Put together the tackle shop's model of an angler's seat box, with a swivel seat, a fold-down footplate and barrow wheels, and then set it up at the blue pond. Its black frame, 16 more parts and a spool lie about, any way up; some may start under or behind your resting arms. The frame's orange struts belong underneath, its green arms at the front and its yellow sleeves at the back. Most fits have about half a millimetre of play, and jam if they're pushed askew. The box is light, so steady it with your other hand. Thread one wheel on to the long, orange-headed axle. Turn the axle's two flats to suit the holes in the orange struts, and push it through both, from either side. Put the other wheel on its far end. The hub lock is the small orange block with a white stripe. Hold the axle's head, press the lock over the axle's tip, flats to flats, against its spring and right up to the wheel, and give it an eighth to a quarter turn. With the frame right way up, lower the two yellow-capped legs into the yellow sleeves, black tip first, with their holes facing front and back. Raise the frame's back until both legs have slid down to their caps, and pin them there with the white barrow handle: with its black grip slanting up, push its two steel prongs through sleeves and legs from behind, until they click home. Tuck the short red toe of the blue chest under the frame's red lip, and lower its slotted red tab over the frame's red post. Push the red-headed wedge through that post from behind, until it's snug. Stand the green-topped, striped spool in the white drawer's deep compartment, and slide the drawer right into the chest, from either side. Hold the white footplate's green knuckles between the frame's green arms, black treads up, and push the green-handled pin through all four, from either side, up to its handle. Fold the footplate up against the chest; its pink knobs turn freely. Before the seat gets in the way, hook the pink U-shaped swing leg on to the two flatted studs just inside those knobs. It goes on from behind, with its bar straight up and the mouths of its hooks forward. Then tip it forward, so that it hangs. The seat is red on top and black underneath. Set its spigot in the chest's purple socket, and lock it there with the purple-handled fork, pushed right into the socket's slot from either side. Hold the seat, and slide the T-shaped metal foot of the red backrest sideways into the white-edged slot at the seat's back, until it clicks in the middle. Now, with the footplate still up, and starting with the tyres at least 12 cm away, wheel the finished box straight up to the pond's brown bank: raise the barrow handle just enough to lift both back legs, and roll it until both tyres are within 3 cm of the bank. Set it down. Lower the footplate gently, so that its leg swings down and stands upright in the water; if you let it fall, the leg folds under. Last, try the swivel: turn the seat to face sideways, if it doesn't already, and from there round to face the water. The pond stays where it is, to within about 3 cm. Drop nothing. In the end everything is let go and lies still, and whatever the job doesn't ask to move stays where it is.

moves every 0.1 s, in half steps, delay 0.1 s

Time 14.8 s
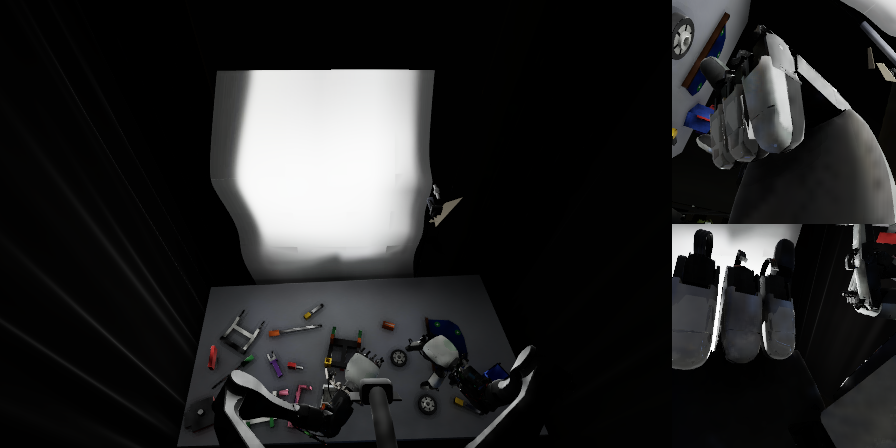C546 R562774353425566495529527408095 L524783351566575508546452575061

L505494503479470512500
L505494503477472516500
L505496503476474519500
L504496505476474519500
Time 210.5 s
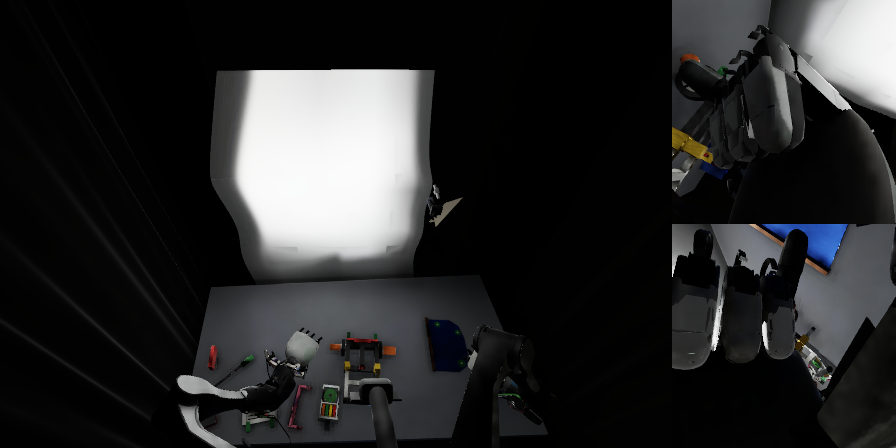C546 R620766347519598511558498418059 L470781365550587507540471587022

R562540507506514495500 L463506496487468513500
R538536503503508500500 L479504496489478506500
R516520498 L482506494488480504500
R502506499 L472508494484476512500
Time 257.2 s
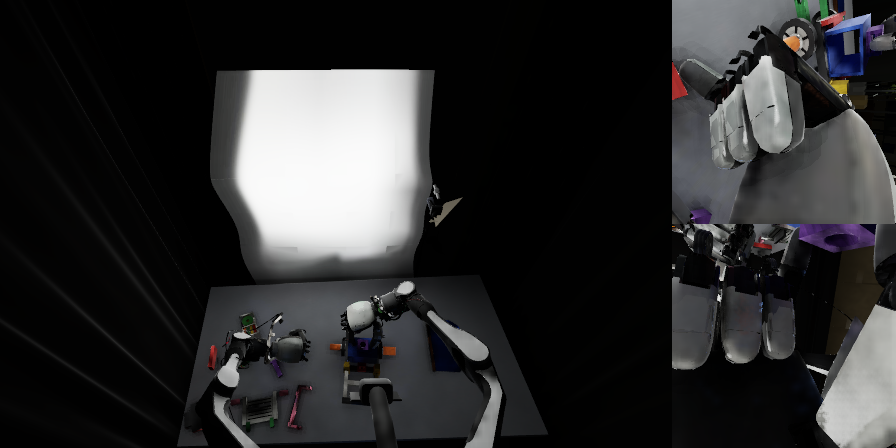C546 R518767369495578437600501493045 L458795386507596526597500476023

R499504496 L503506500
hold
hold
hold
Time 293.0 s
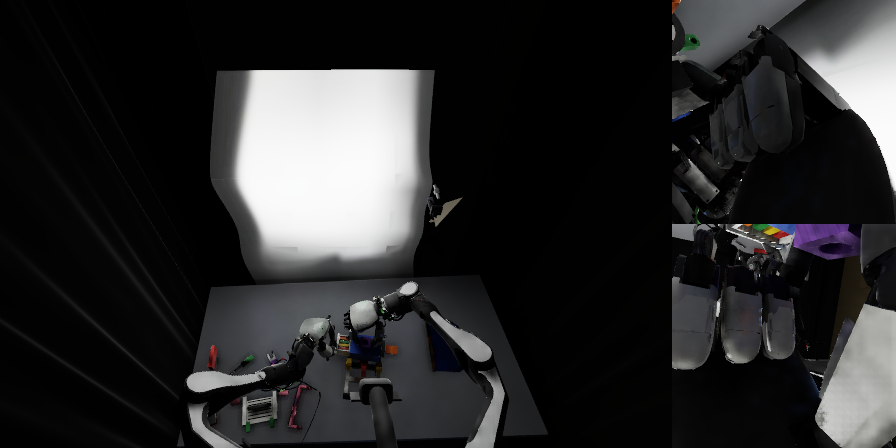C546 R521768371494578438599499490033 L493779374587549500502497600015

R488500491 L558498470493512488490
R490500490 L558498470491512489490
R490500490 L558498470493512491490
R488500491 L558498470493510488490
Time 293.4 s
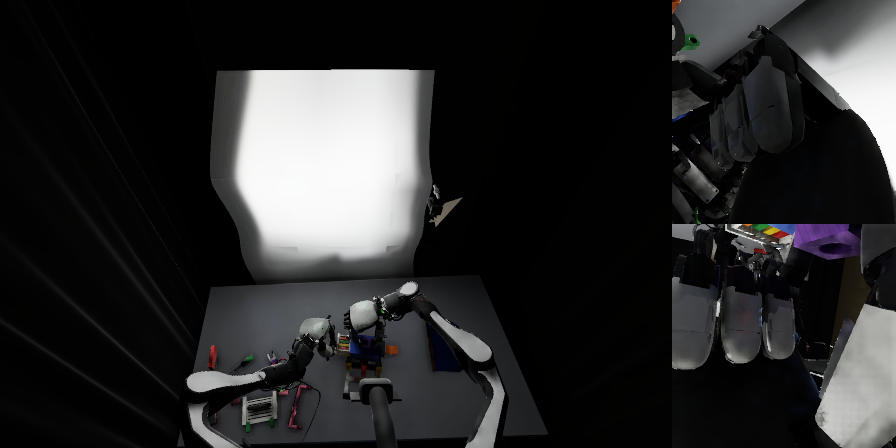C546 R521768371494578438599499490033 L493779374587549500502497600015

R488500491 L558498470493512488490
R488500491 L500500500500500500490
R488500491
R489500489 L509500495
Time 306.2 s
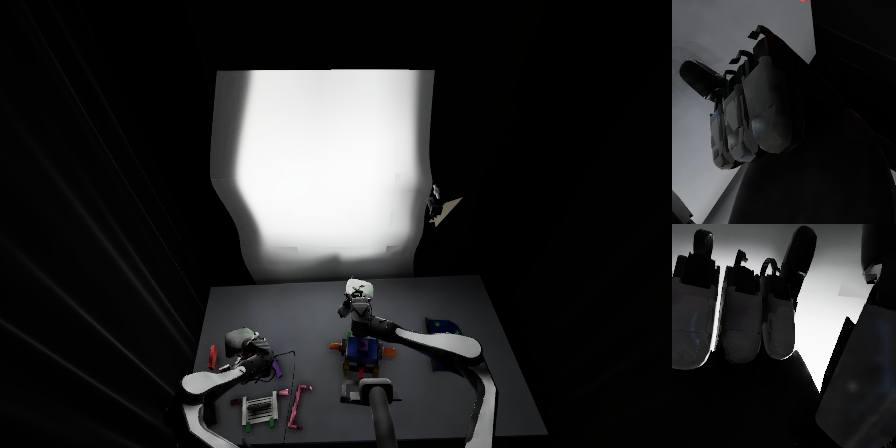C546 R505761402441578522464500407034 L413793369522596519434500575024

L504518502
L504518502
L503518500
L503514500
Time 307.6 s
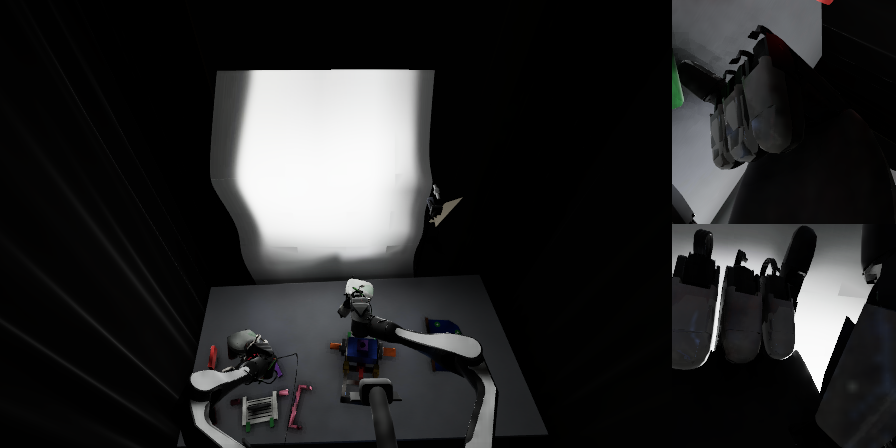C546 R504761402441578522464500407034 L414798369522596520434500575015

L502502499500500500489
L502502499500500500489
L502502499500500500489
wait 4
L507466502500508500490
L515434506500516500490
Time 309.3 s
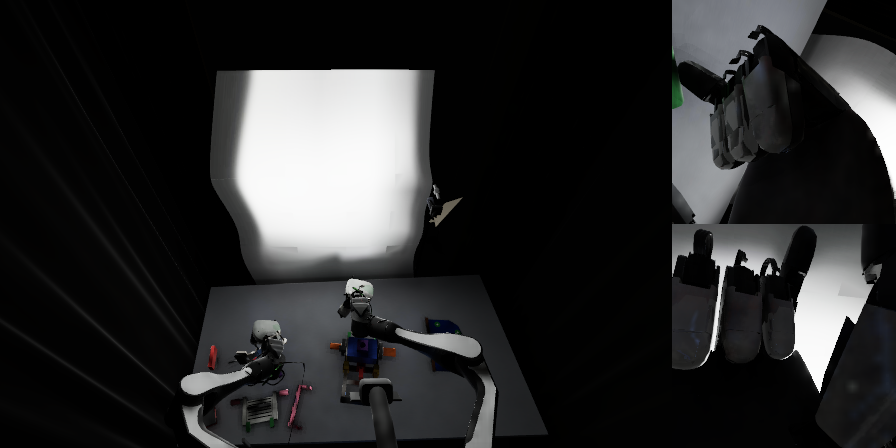C546 R504761402441578522464500407034 L435791376529595508473500596015

L564496526501538502490
L564496526501538502490
L568496528502538499490
L565496528503538500490
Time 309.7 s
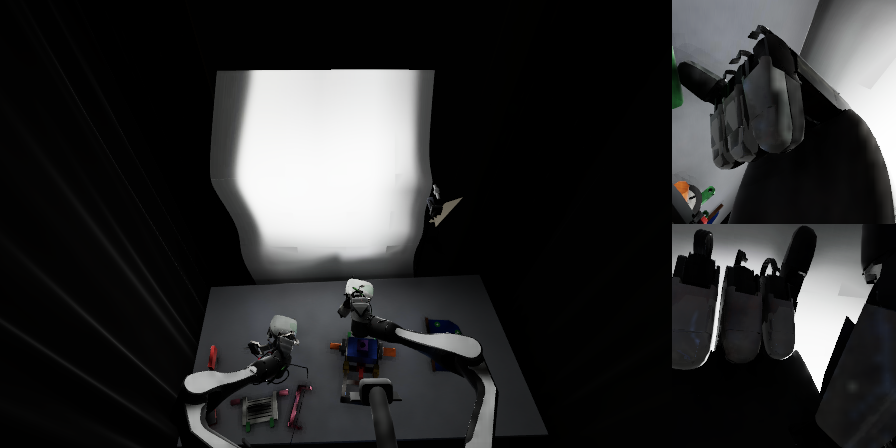C546 R504761402441578522464500407034 L448791380530595500499500600015

L564496529503538500490
L562496527501538502490
L538494519501524502490
L532500518503518500490
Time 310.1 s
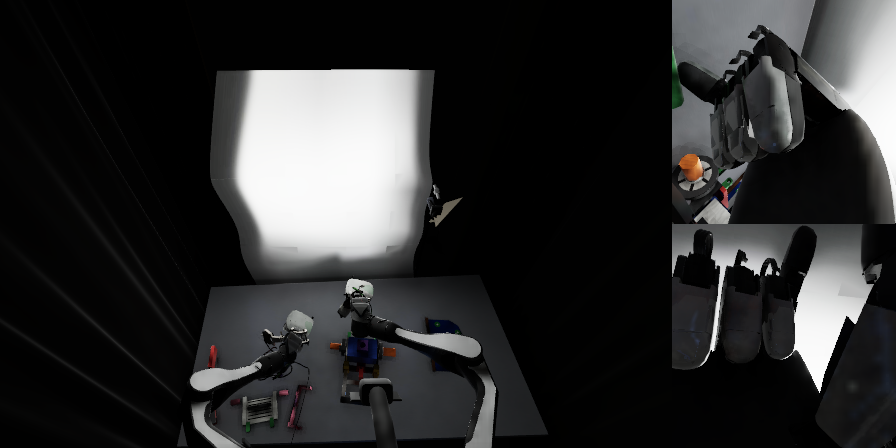C546 R504761402441578522464500407034 L460791384530595493524500597015

L532504518503518500490
L529506518502520503490
L520502512501514502490
L510508510
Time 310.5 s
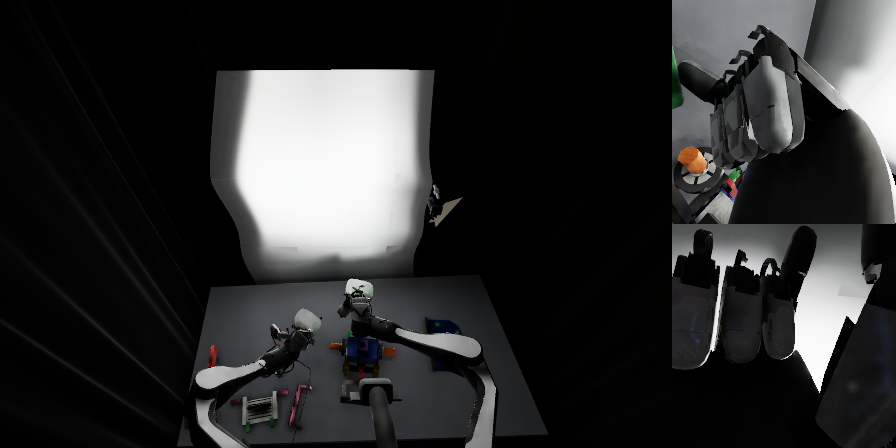C546 R504761402441578522464500407034 L466793386528595489535500594015

L501512507
L496512508
L497514505
L498508507
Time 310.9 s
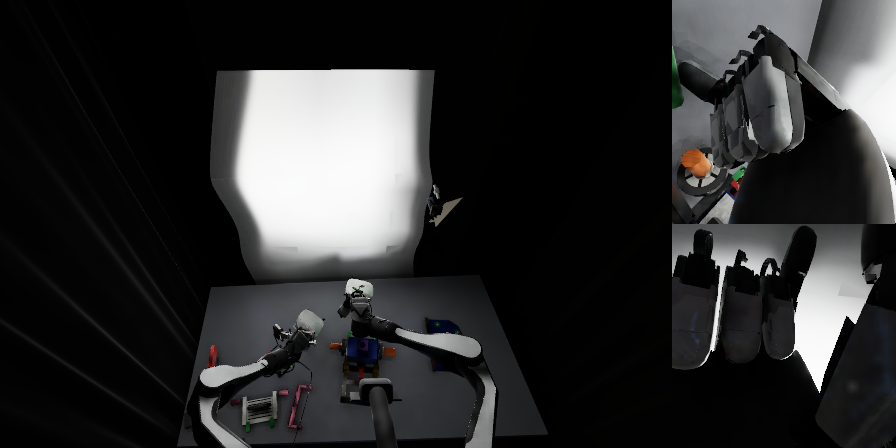C546 R504761402441578522464500407034 L467795387529595489537500593015

L497508505
L495508507
L495510507
L495504507
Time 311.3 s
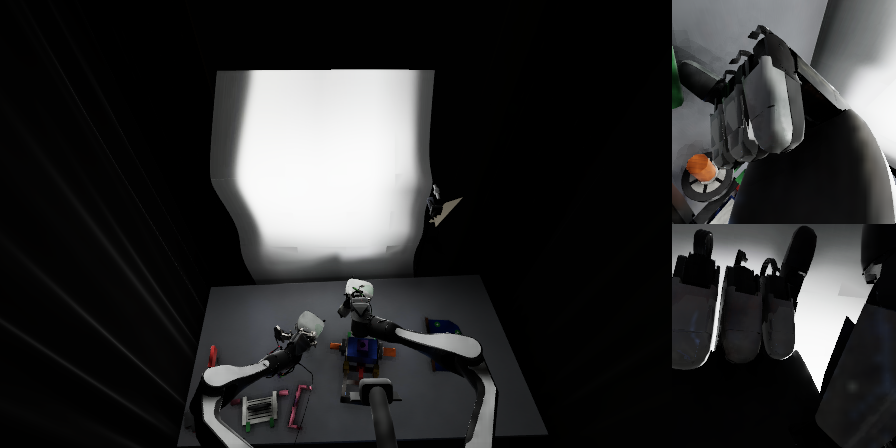C546 R504761402441578522464500407034 L468798387528595489537500593015

L497498505
L497498502
L497498502
L495498504
L498498504
L497498502
L497498502
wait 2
L498498501500498500518
L498498501500498500518
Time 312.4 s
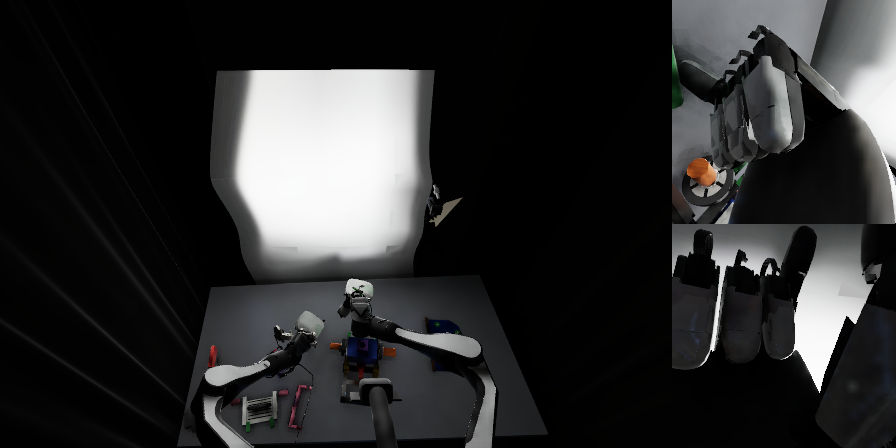C546 R504761402441578522464500407034 L467798387528595490537499593015

L501500502500500500514
L503500500500500500508
L500500500500500500507
L500500500500500500506
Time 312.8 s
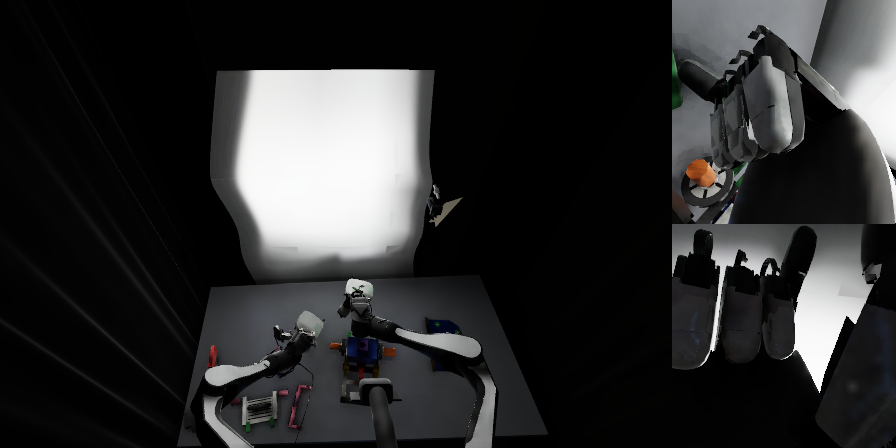C546 R504761402441578522464500407034 L467798387528595490536499593021

L500500500500500500505
L500500500500500500505
L500500500500500500505
L500500500500500500505
L500500500500500500505
L500500500500500500505
R475496484 L490472497500498497505
R450494468 L481444495501494494505
R428492455 L473426495501492492505
R441494465 L474448500501492494505
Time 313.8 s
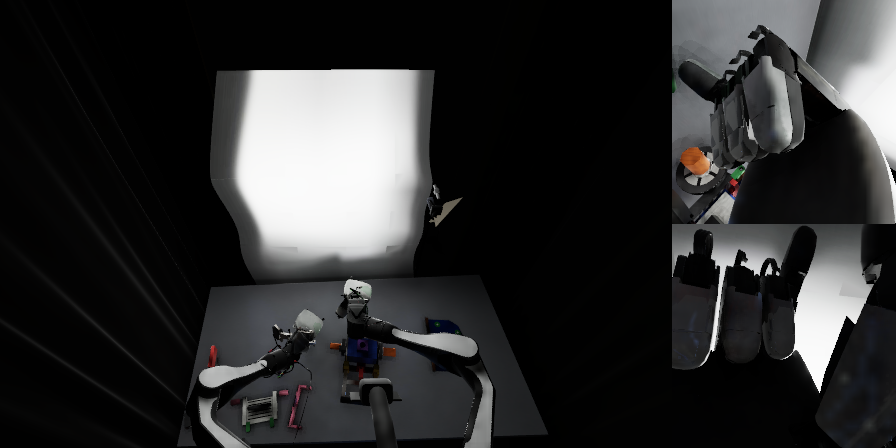C546 R502760400443578524462500408034 L466793386530595490535499594022

R446514467 L467476478500490490500
R447532468 L463492453498488484500
R450542466 L459496445499492488500
R447554463 L452492452501490492500
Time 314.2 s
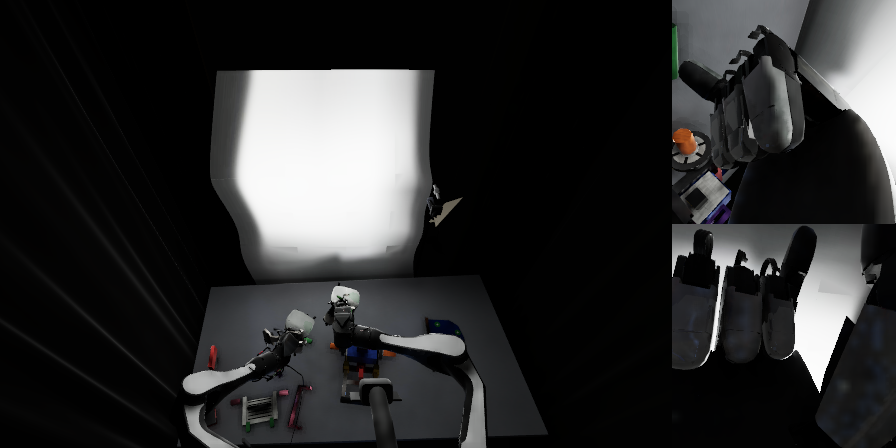C546 R492761395441577524463501407034 L462788382540591491528497596022

R451562467499500498500 L450492453501488489500
R458566469 L452494452501488489500
R460570468 L452496449501490489500
R459570471 L453494448501488489500
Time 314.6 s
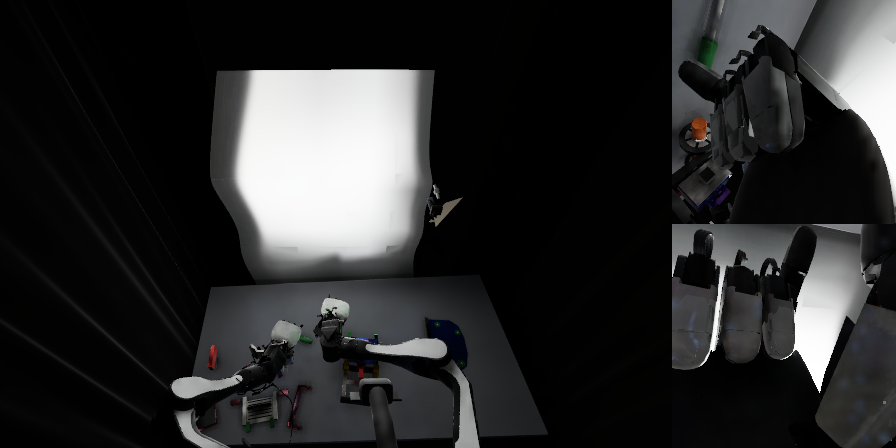C546 R483772389441578524463500407034 L454788371551586494518495598022

R460570473 L452494446500490490500
R463568479 L453494443500488487496
R465566484 L448496441502486486500
R467564488 L450496440502486486500
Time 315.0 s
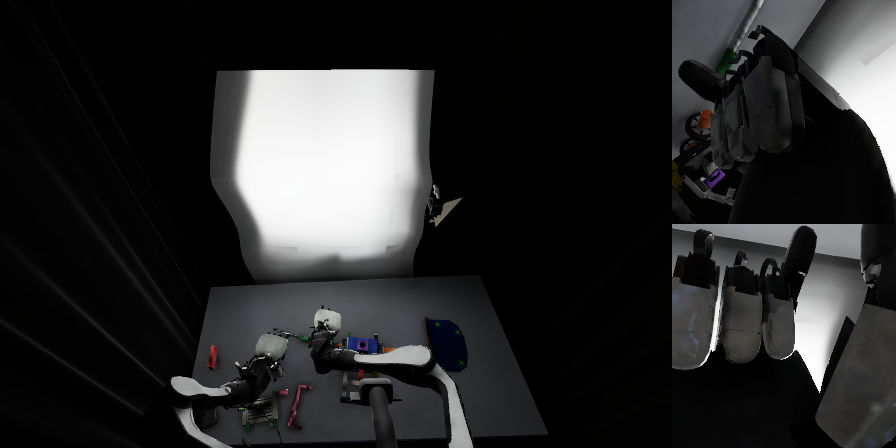C546 R476784386442578524463500407034 L446787360561579499508495600022

R480542491 L453494440500488484500
R489520493 L453494440500488484500
R495504497 L450496440500488487500
L456498441499488486500
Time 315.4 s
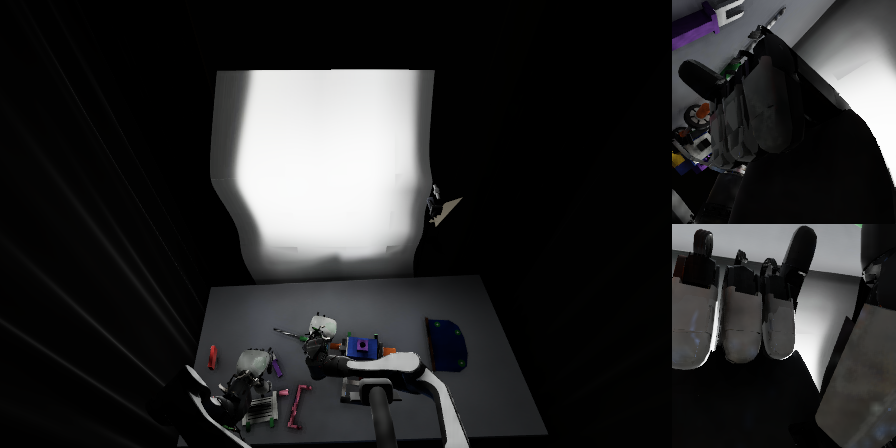C546 R473791384442578522464499407034 L438787350570571505499495600022

L461500444499488486500
L467502455500490487500
L475504461500492490500
L483504472499494493500
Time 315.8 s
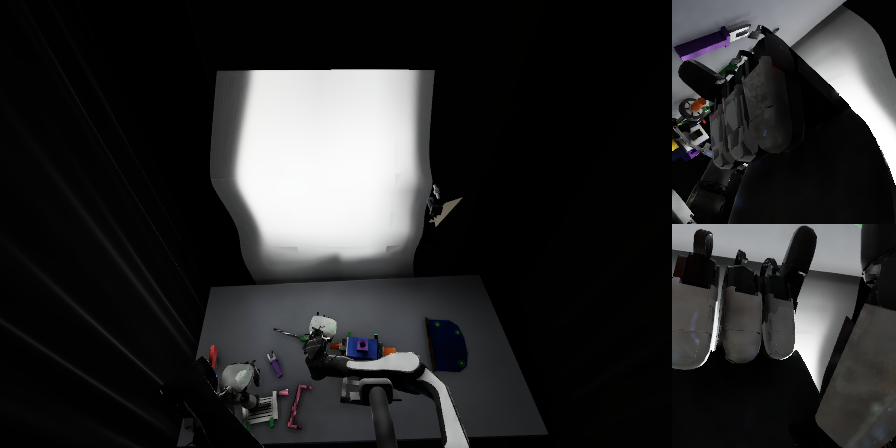C546 R473791384442578522464500407034 L430786338577563511489497599022

L489508480501496494500
L495512484499496496500
L496514482
L499512483499496496500
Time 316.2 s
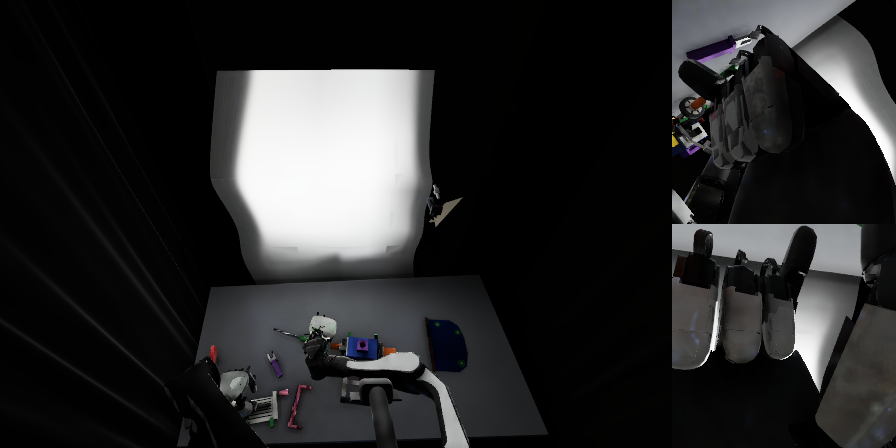C546 R473791384442578522463500407034 L428787335579560513486497599022

L497510487
L497512487500498497500
L497512487500498497500
L500510490
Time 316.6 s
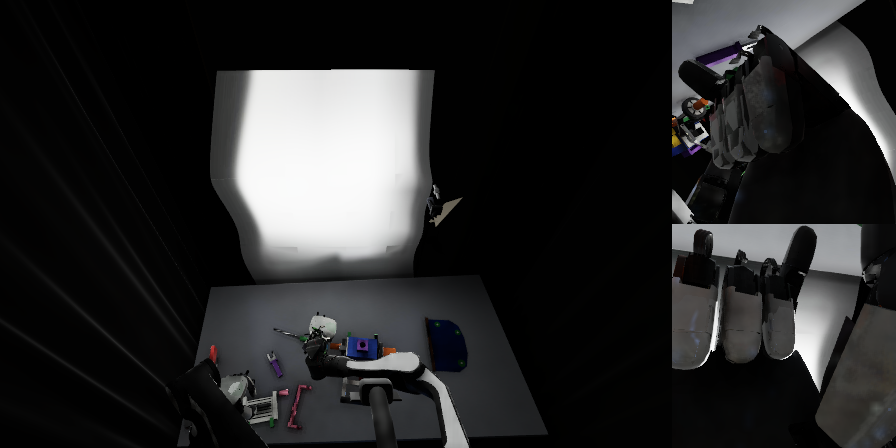C546 R473791384442578523463500407034 L427790332580558514485498599022

L501506494
L499500498
hold
hold
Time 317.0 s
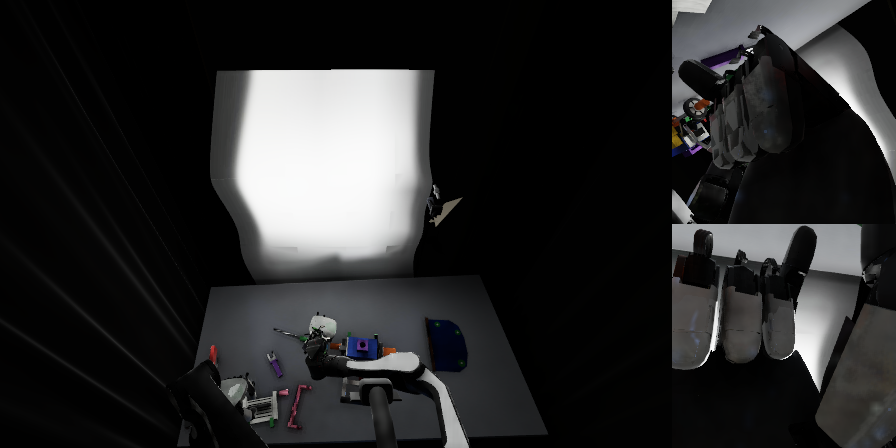C546 R473791384442578523463500407034 L428791331580558514484498599022

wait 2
R497512502 L508510501499498498500
R492520503500498500500 L514518502
R491522505 L516520500
R489526496497496500500 L514518499
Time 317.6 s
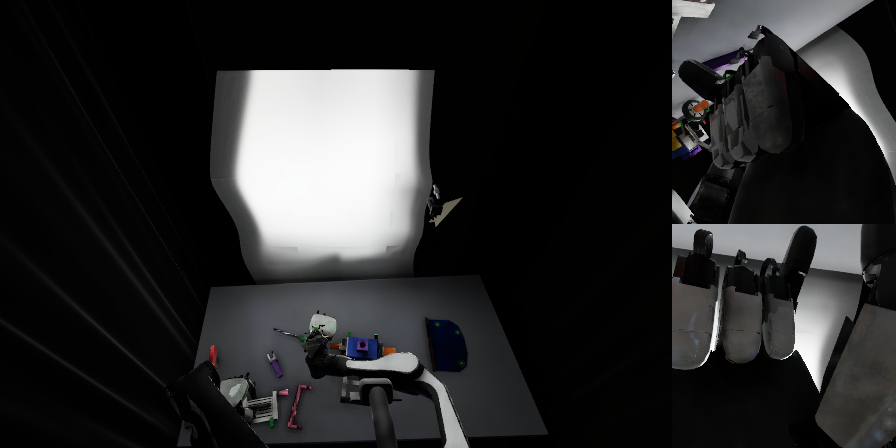C546 R472792386442578524463501407034 L428792331580558515483498599022

R491522495 L512514499
R492518496 L511514501
R493518498 L511514501
R493520498 L511514501
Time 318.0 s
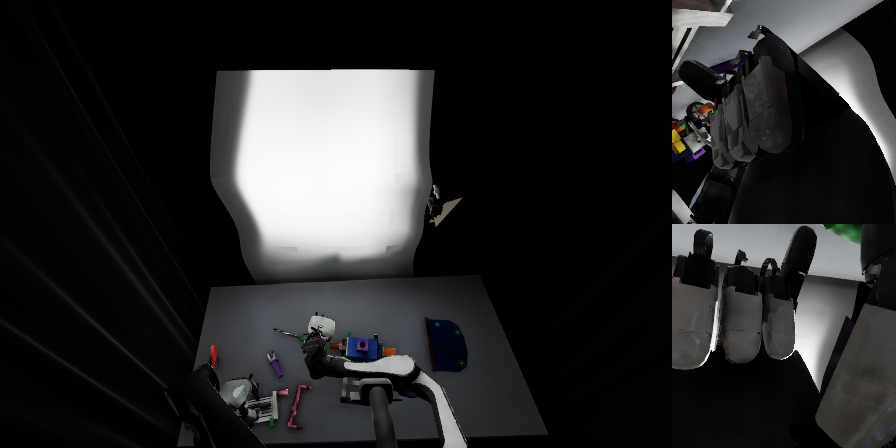C546 R471795386441578522464500407033 L430795331580558515483498599022

R493516498 L510512500
R496512495 L506510498
R498506494 L506510495
R499506496 L505510493
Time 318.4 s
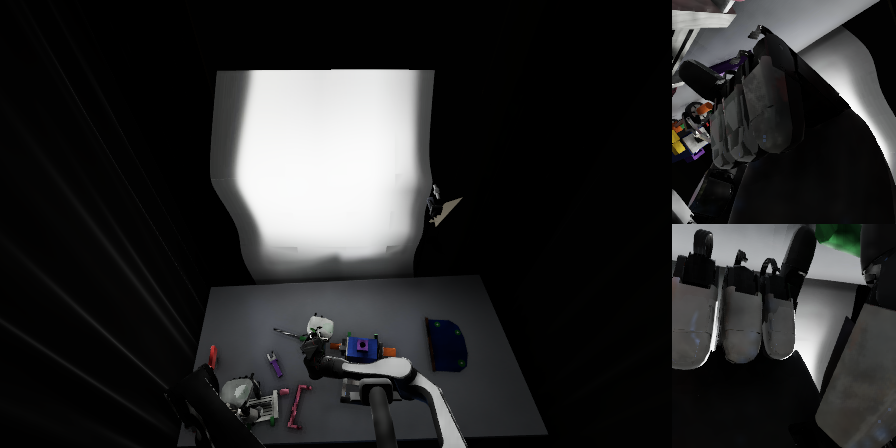C546 R470797386441578522464500407033 L431795332581557516483497598022

R499506496 L505510493
R500504497 L505510493
R500504497 L505510493
R500504497 L505508493
R500504497 L505508493
R500504497 L505510493
R500504497 L503508495
R500504497 L505508493
L505510493
L503508495
L505508493
L505506496496502511500
L506504498495502519500
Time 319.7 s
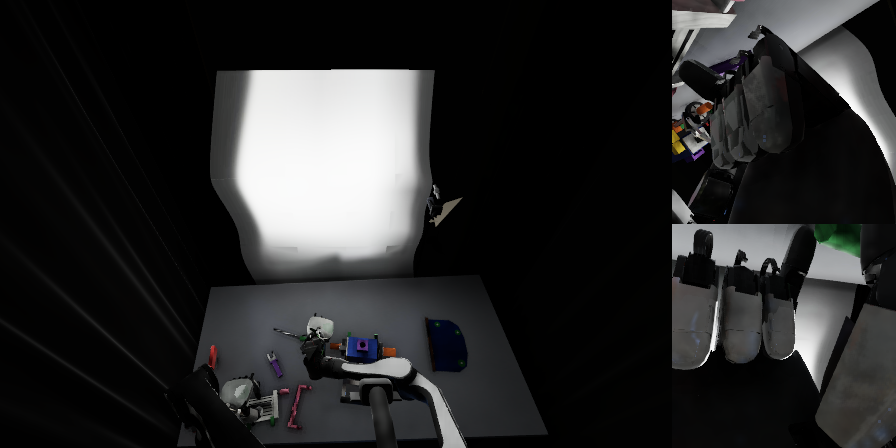C546 R470797386442578522464500407033 L431795332580558516483496599022

L506502498493502523500
L503502498493502523500
L503502498494500512500
hold
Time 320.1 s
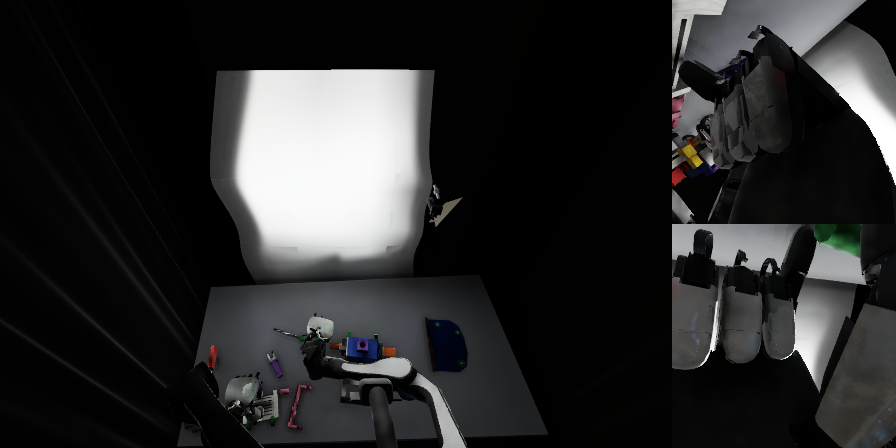C546 R470797386442578522464500407033 L432795333570570513486496599022

hold
hold
hold
R500504497500498500492 L500504497497496500492
R499504498500498500492 L502508496497492500492
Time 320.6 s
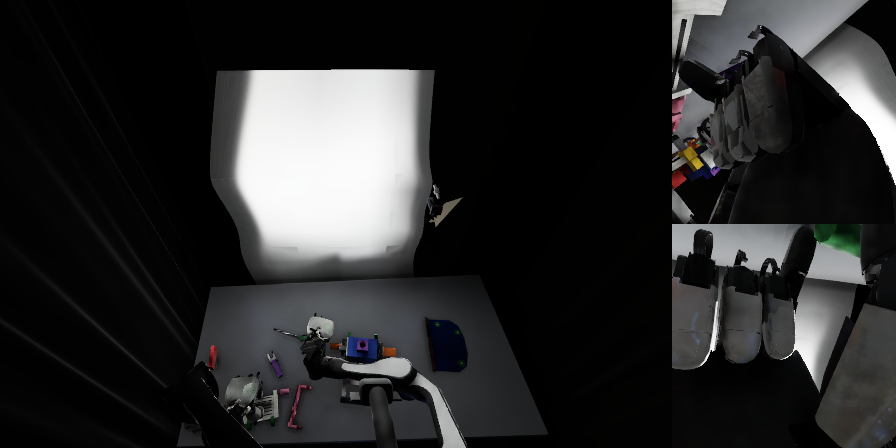C546 R470797386442578522465500406033 L432795333570571513485497599022

R502504499500500500471 L503508498498494501481
R504504502500502500474 L503506498500498500484
R508502504500502500486 L502504496499500498493
R509502505500502500491 L503502498
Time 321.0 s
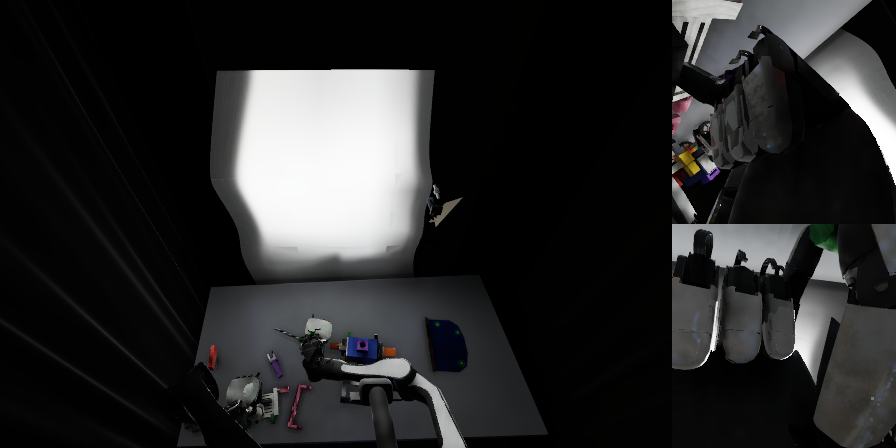C546 R468797385441578521467500406014 L432796332569571514482497598007

R508502507500502500491
R508502507502502499491
R509502505
R509502505
R509502505
R509502505
R509502505
R509502505
R509502505
R509502505
R509502505
R509502505
R509502505
R509502505
R509502505
R509472511
R510442515502502503491
R510422523505504503491
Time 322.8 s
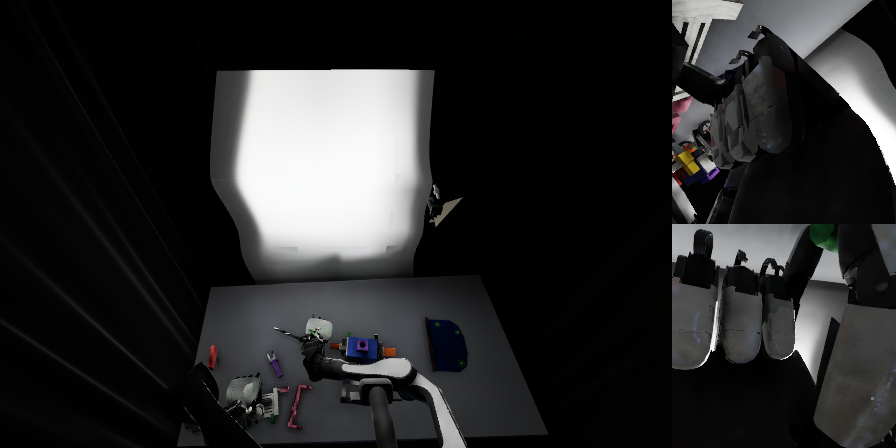C546 R470797385441578520466499406014 L432796332569571515482497598007

R506416543513502510491
R506424559517500515491
R514434566520502515491
R514456547513502510491
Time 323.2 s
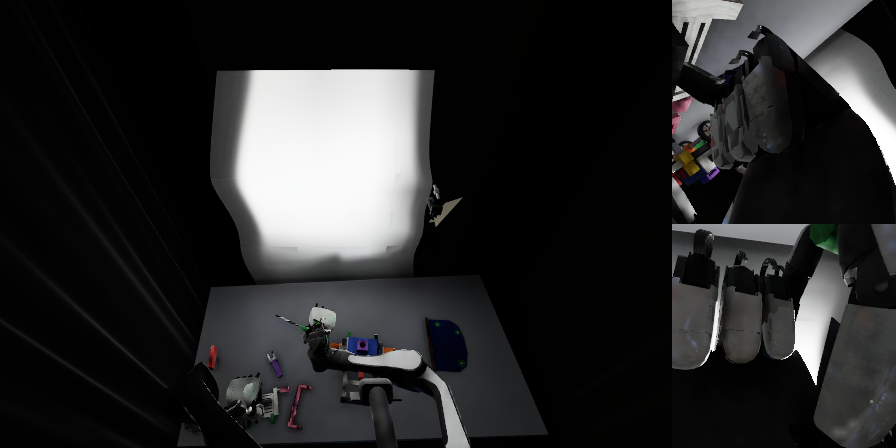C546 R471785392436573526465503406014 L432796332569571515482497598007

R515454544513502510491
R511442550516500513491
R513432558520498515491
R511448543513500510491
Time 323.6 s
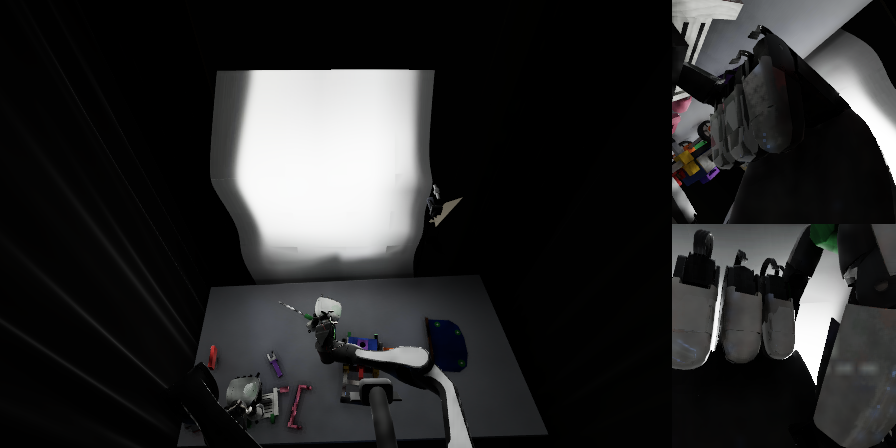C546 R474779400431565532465508407014 L432796332569571515482497598007

R516448543513500510491
R514438547514498514491
R517428553518496516491
R513446538513500510491
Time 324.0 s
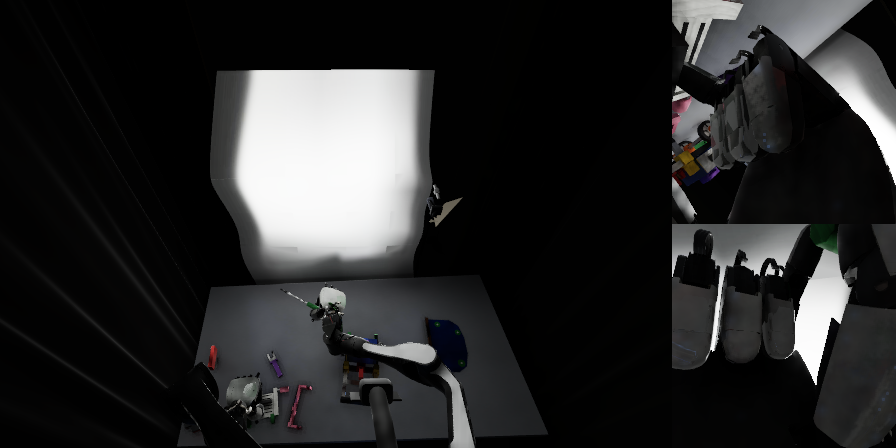C546 R477771408425556535465513407014 L432796332569571515482497598007

R520446538513500510491
R517434540515496516491
R519426546516494518491
R519444536513498510491
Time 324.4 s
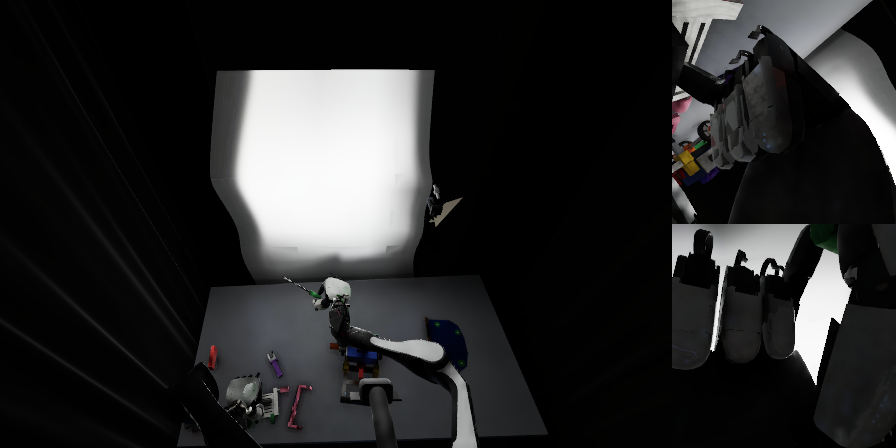C546 R479762414420546537466517407014 L432796332569571515482497598007

R529430543514494514491 L502456503499498506496
R534406552519488524491 L502412506501498512496
R546396555520484528491 L509380518507496515496
R562394556518482526491 L508366539516494520496
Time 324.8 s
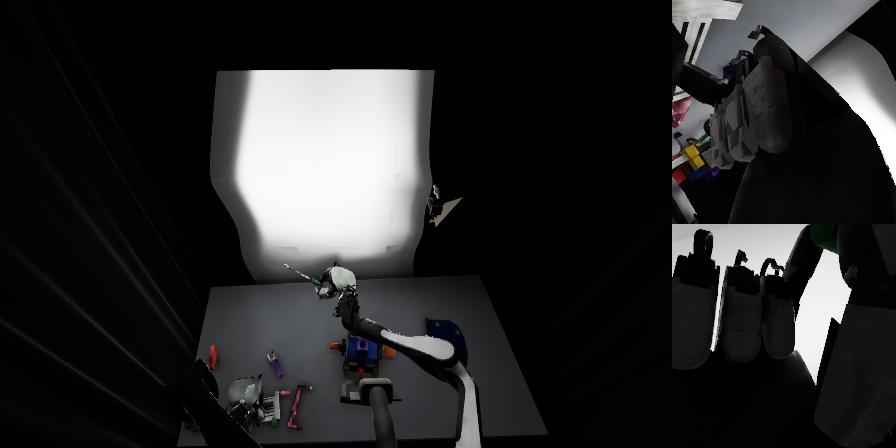C546 R482750420411531533472520406014 L435790329567573511482502598007

R566422542511484520491 L509380541518494516496
R564442529504484515491 L510396533517492509496
R552454517501484514491 L508410527516492508496
R548470513497486510491 L515414529518492504497
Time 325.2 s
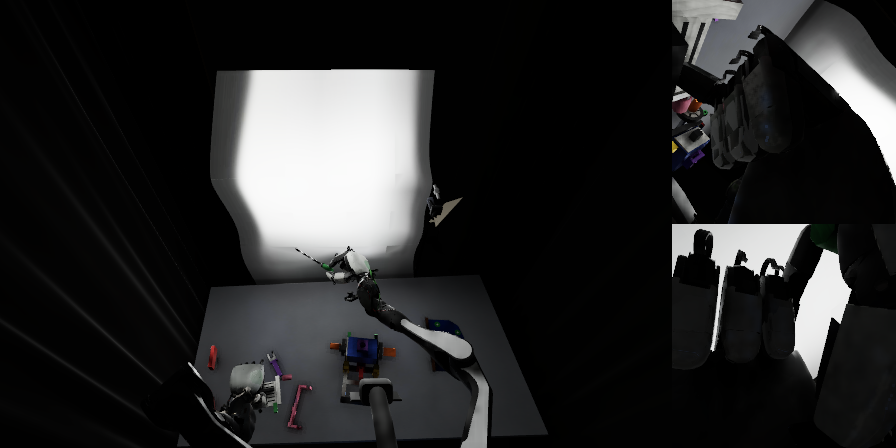C546 R492738426404515522481521404014 L438771334560578518479493598007

R549482507495488507491 L519416536523492500497
R547488504495488507491 L521420537523492497497
R549496504495492504491 L529436540520492489497
R552506505493492501491 L539446546519494482497
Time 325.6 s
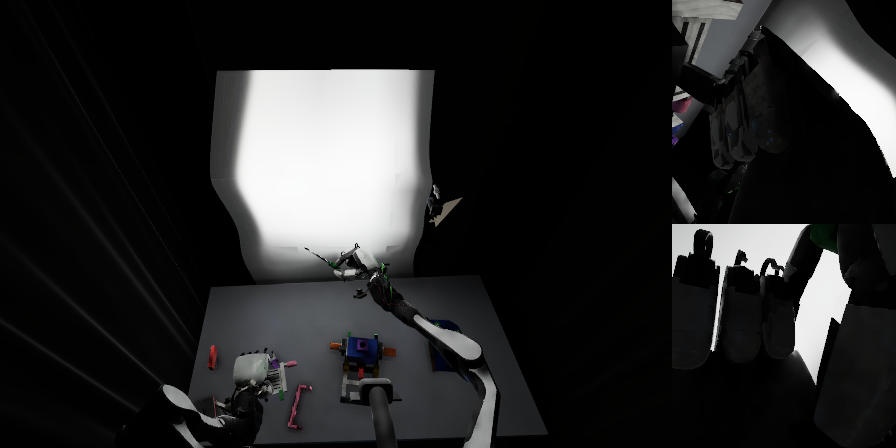C546 R499736426401510511491515402014 L444759340561574528476484596007

R548506503493492501491 L542454546519496479497
R548510503493496498491 L543468548516498482497
R548514500492496496491 L547478552512500483497
R546514497492496496491 L549484553509500480497
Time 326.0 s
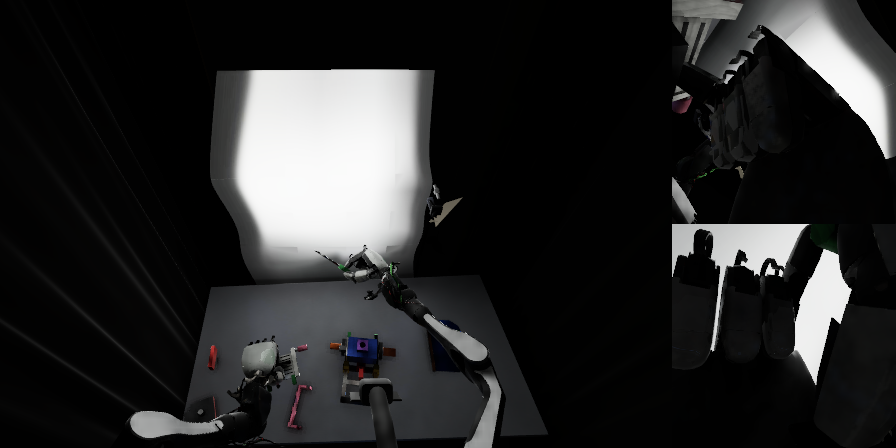C546 R507740425401510504496507400014 L453753348569564534474479594007

R546518497493496495491 L548488554509502483497
R546520494492496496491 L548492554507504487497
R545522492492496493491 L549492553504504486497
R548524490493494491491 L549492553504506489497
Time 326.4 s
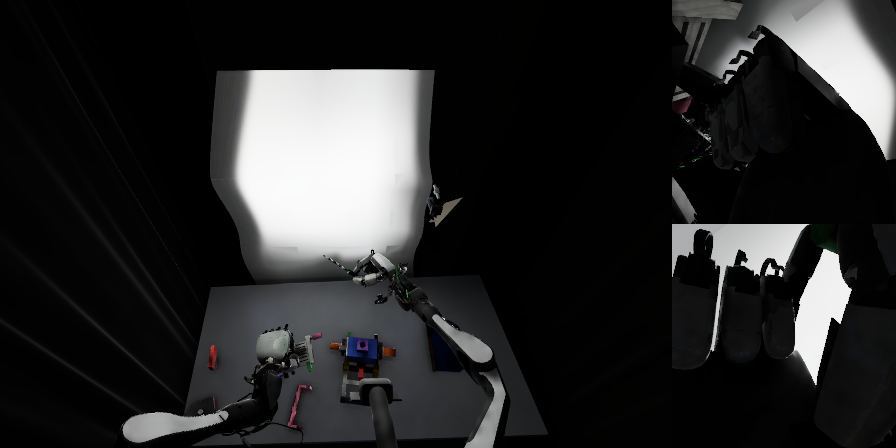C546 R516746423401513500500499400013 L464752357577555532476479595007

R550526486493494491491 L549492553504506492497
R550526486494494489491 L549492553504506492497
R552530482493494491491 L549494553502506493497
R551532477491492489491 L549496553502506496497
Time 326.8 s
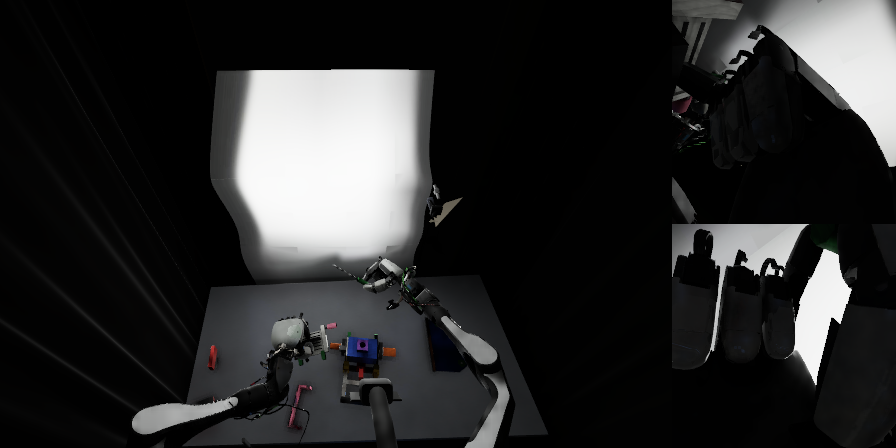C546 R524752420402518495503491400014 L474751365582551528480479596007

R553536473489490486491 L549494553503506495497
R553534471489492486491 L549492553502506496497
R553532471490492485491 L547494552502506499497
R551532467489492486491 L549494553502506499497
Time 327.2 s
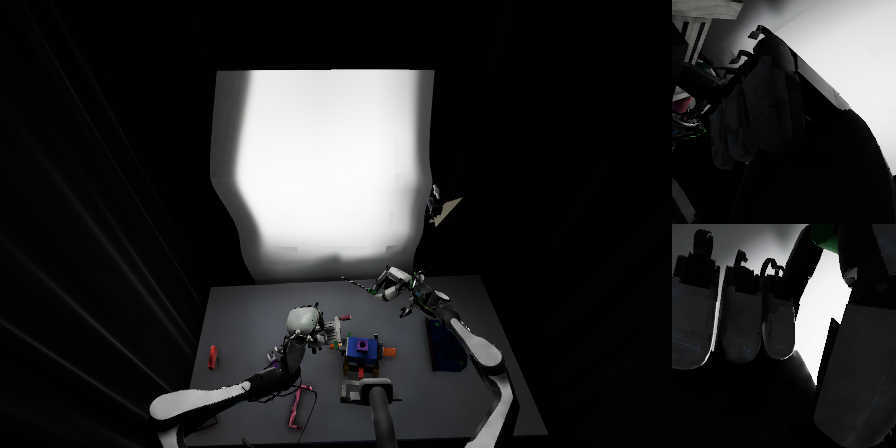C546 R534761414404526488507481402013 L485752374584550521488480597007

R529516479494492492491 L526494536
R529516479494494492491 L529494536502502499497
R536520471489492489491 L533494545501502502497
R546530461486490486491 L542494556501502502497
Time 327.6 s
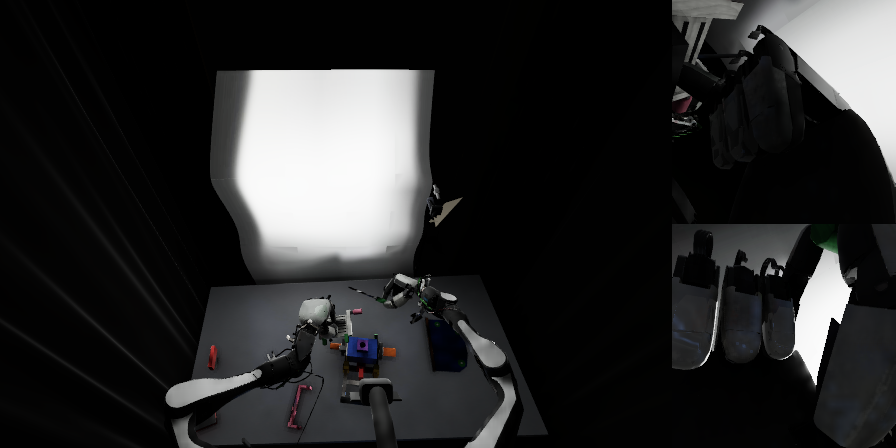C546 R543768408408533481509472405013 L495752382585550515494480598007

R531516478493494491491 L530494535
R531514478491496492491 L529500533500500503497
R536518469487494490491 L532504544499502506497
R547526460485492484491 L542502556501502504497
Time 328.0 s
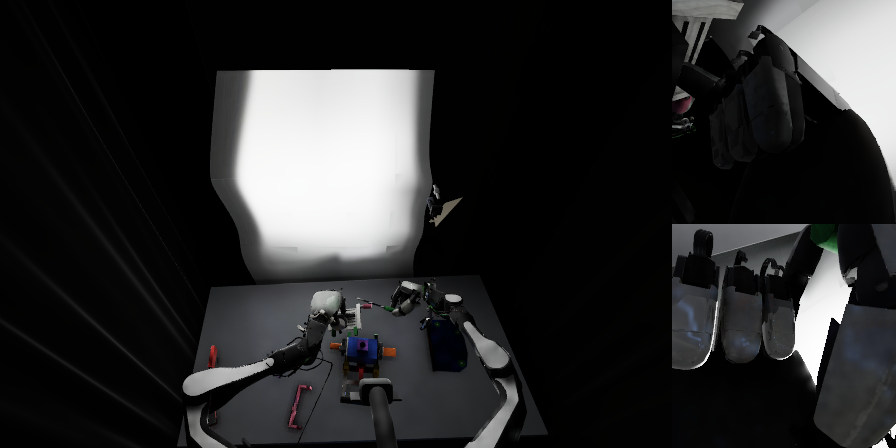C546 R549773403411538476509464407013 L502752387585552511499480598007

R533514477491496489491 L529500536
R533510477493496491491 L526512530498500504497
R537514466486496488491 L528526539496500508497
R548524454482494484491 L533530551495498509497
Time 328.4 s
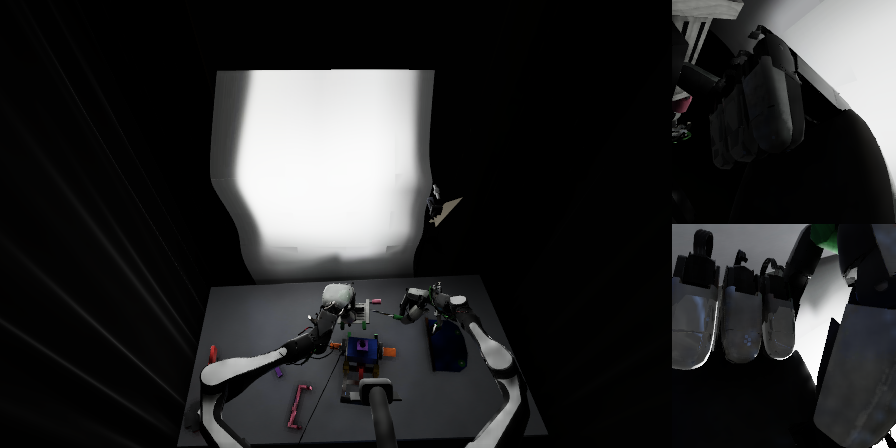C546 R558778398415544471507456411013 L511754393583555507504481598007

R553520458484496482491 L535542541493500511497
R553516458482496484491 L533554532491502512497
R550514460483496485491 L522562528491500515497
R544512465486498486491 L515560522491498512497
